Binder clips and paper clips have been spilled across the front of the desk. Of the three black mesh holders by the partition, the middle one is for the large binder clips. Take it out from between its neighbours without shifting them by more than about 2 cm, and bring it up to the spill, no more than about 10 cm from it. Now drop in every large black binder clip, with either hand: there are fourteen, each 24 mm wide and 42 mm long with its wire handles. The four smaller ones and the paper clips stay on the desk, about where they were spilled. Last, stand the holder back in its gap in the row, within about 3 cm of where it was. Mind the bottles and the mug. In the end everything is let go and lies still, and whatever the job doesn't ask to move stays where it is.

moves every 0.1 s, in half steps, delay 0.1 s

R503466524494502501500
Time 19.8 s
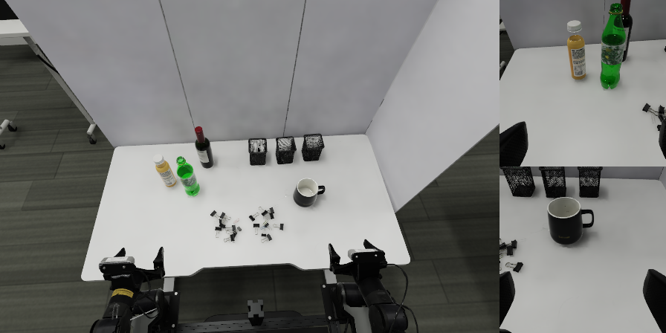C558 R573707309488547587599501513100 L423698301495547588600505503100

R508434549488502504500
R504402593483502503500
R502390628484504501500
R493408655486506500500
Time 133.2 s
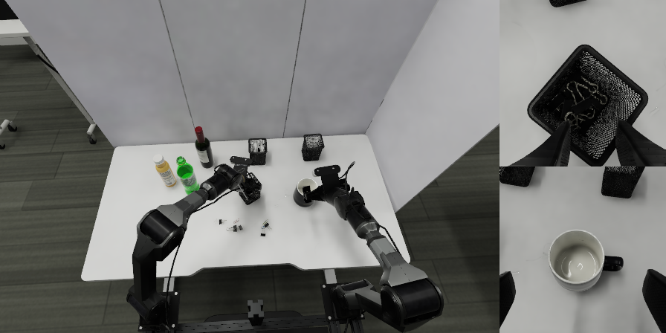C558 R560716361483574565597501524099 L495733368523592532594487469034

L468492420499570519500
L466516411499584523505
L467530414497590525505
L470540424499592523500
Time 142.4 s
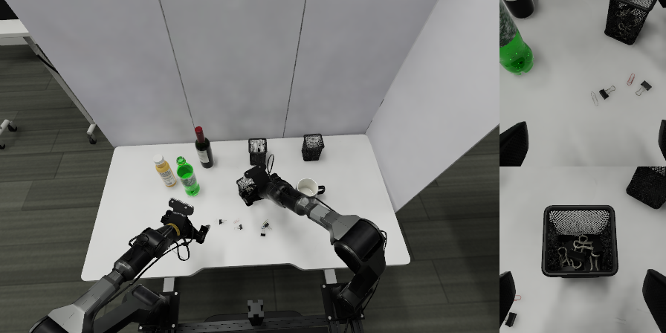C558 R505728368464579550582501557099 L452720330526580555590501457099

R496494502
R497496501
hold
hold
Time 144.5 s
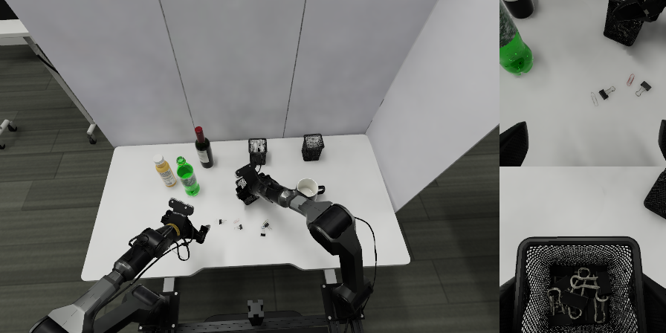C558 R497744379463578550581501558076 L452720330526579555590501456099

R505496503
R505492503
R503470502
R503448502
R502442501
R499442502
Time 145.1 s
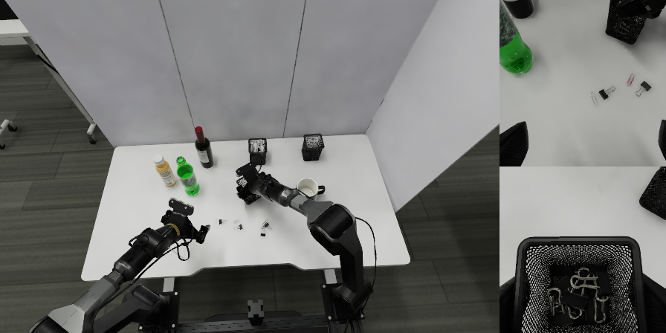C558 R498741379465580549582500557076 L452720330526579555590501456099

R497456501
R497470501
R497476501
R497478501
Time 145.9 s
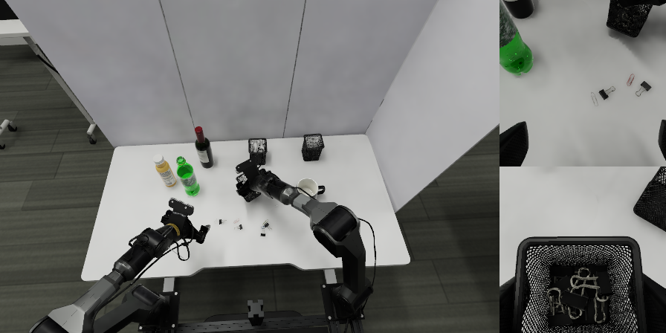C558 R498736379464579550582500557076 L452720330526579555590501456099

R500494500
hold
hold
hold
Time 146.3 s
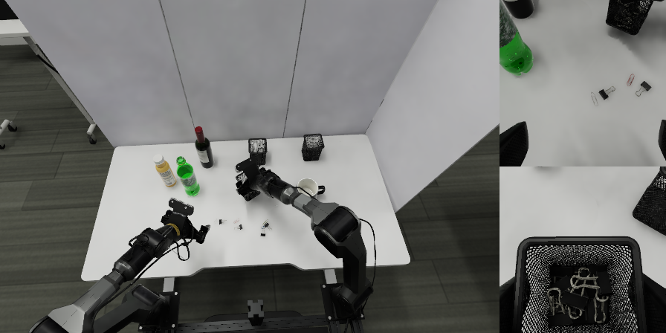C558 R498736379464578550582501558076 L452720330526579555590501456099

R520500516500508500490
R543500532500514500490
R575498554500526500490
R599498568500532500490
R611496571500536500490
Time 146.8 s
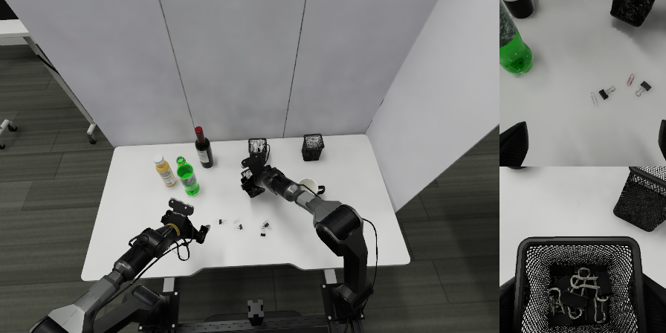C558 R507736386469579554588501548076 L452720330526579555590501456099

R617496570500536500490
R618496564500536500490
R619498560501536498490
R606498572501534498490
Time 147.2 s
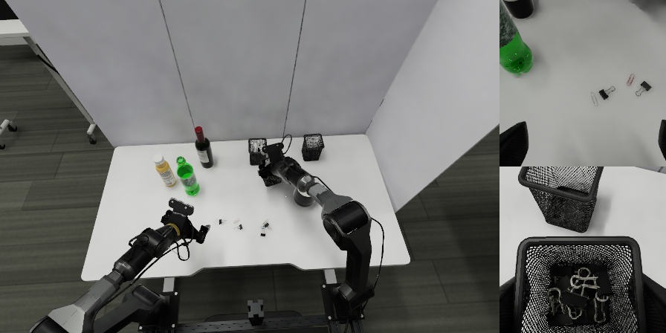C558 R526734396481578559596502529076 L452720330526579555590501456099

R591498587501530498490
R559504577499520497490
R532510556497512498490
R515516559497508498490
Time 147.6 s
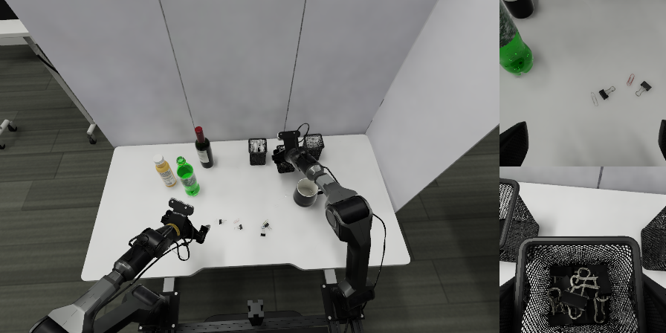C558 R539732409490577562599501515076 L452720330526579555590501456099

R508518573497506498490
R504518576
R507520571
R504520551
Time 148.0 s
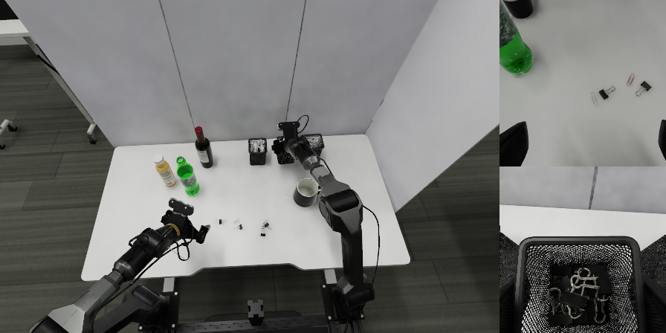C558 R538734421491578563599501513076 L452720330526579555590501456099

R501520537
R500516517
R500514507
R502510501
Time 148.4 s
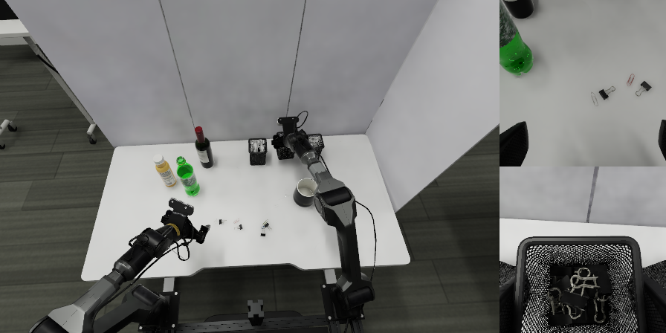C558 R538735426492578562599501513076 L452720330526579555590501456099

R502510501
R502510501
R502510501
R502508501
R502506501
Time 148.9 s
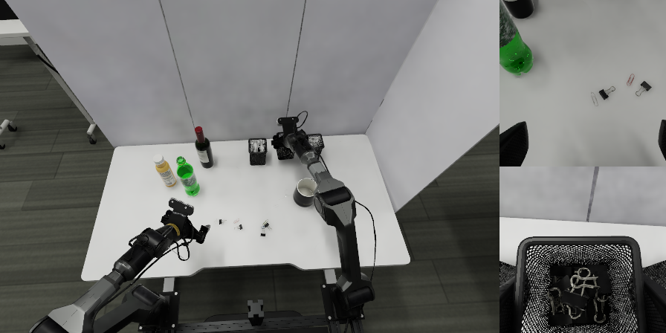C558 R538736426492578561599501513076 L452720330526579555590501456099

hold
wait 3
R500518500
R500538500
R500546500
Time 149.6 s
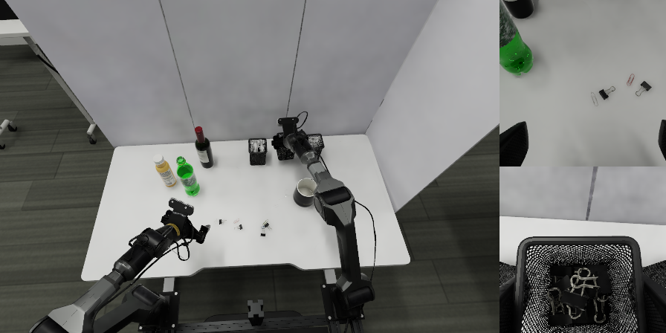C558 R538737426492579561599501513076 L452720330526579555590501456099

R500548500
R502536501
R502522501
R502510501502500501524
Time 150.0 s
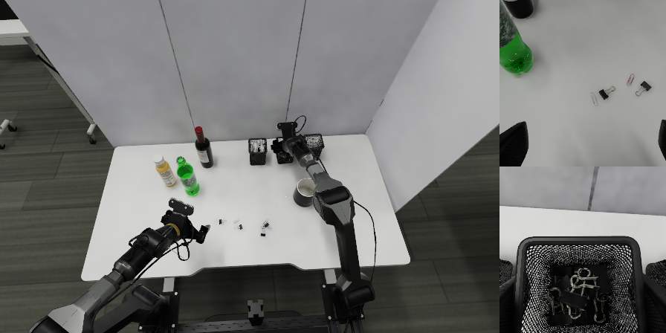C558 R538744425492579560599501513076 L452720330526579555590501456099

R502506501502500501524
R502506501502500501520
R501506498
R501508496
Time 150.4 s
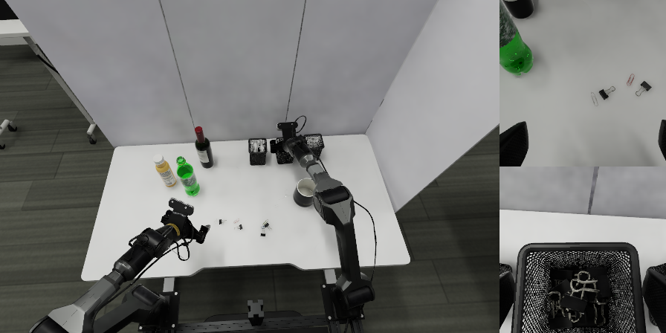C558 R538743426491578562599501513099 L452720330526579555590501456099

R501510496
R501508496
R502492487
R502476480
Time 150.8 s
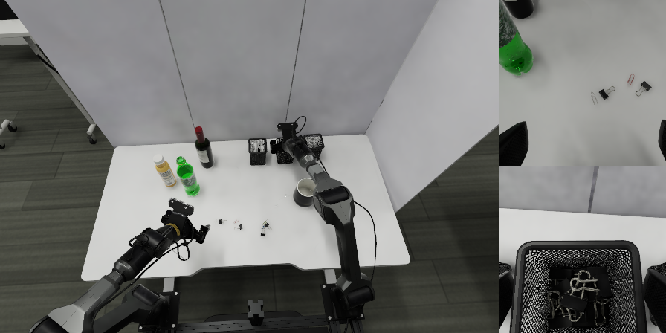C558 R538744426491578561599501513099 L452720330526579555590500456099

R503442461
R504414445
R506404439
R503406436
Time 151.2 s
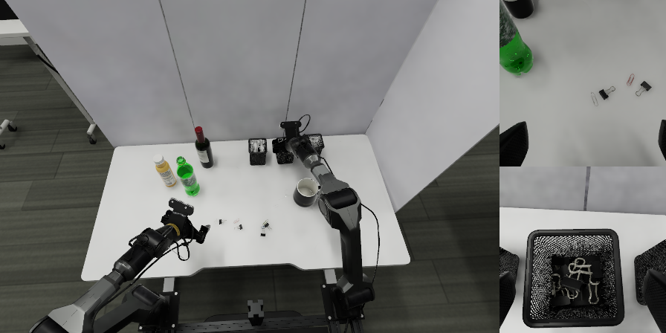C558 R540734420491578562599502512099 L452720330526579555590500456099

R500426444
R501444450
R498472467
R498494479494500498500
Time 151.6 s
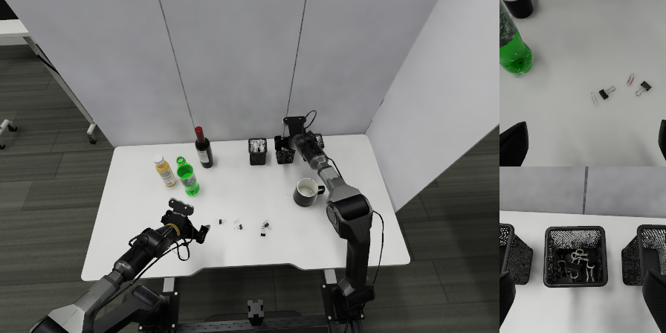C558 R541719412491577564599502512099 L452720330526579555590500456099

R495508487
R495512489
R494508491
R493508493
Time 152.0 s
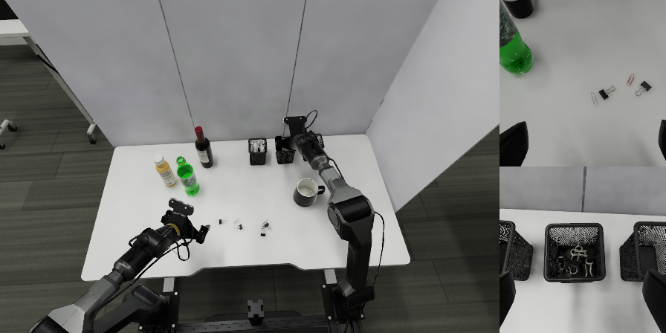C558 R541719412491577563599501512099 L452720330526579555590500456099

R495506494
R495504497
hold
hold
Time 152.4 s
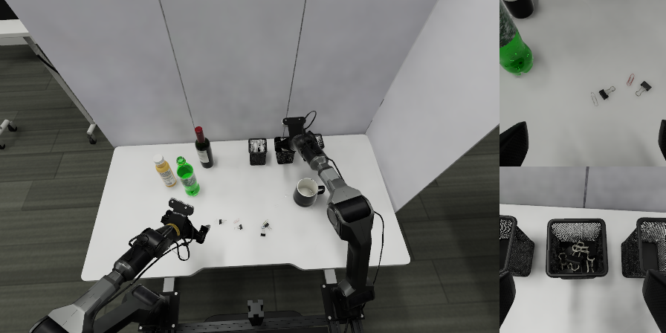C558 R541719411491578562599501512099 L452720330526579555590500456099

hold
hold
hold
hold
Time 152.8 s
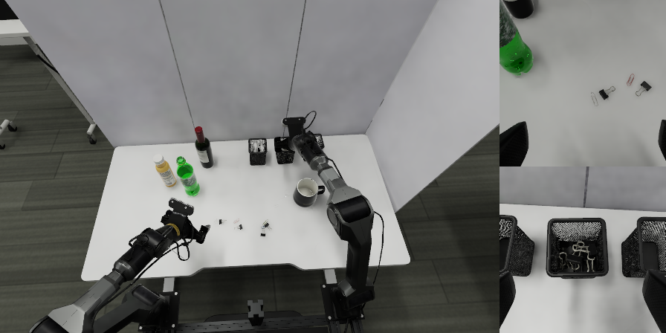C558 R541719411491578562599501512099 L452720330526579555590500456099

hold
hold
hold
hold
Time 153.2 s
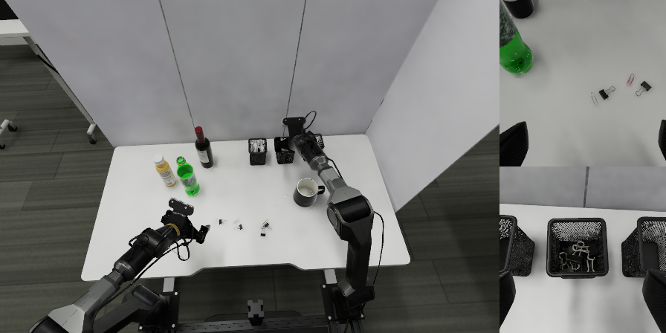C558 R541719411491578562599501512099 L452720330526579555590500456099

hold
hold
hold
hold
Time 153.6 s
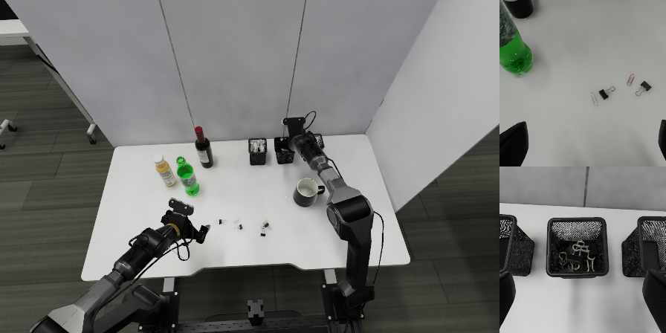C558 R541720411491578561599501512099 L452720330526579555590500456099

done
